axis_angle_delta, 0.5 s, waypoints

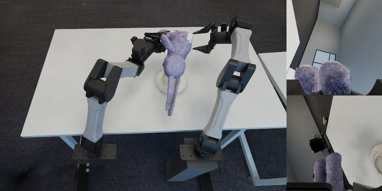R 494 -232 243, 41 83 -39, -42 -21 -88, 74. L 502 -97 264, 78 -61 12, 12 33 94, 42. Camera -184 33 846, 51 -1 -86, 1 -100 1

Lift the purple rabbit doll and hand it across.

right position: 0.6 1.8 -0.6; rotation: 0.88 0.47 -0.01 16.8
left position: -0.2 0.1 1.1; rotation: -0.34 -0.94 0.05 1.3; gripper: 0.0
